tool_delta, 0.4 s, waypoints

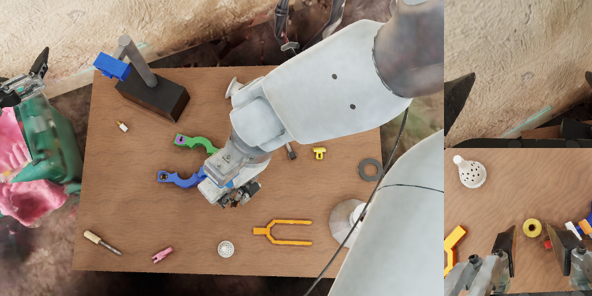R -82 835 121, -27 93 -26, -69 0 72, 33. L -399 584 345, 17 28 95, 98 1 -18, 101. Camera 967, -11 96 26, 99 11 0

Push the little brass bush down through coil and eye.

R500500500500500500472 L500500500
